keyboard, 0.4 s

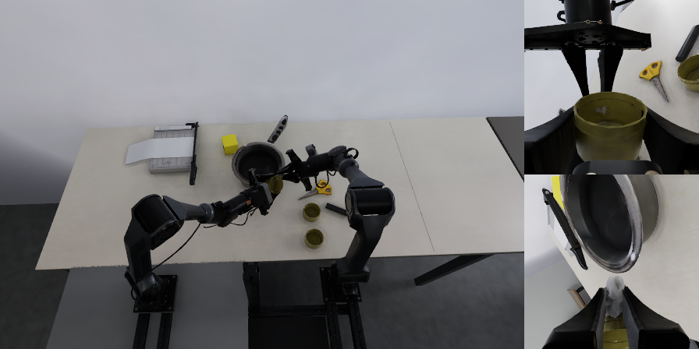R 74 869 545, -78 60 18, 47 74 -47, 17. L 40 870 504, 73 28 62, 27 71 -64, 60. Camera 1031, 0 85 53, 100 0 0

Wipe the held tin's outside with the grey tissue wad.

R> d15 r14 s6 i8 q2 l4 x17 L> d1 s1 x40
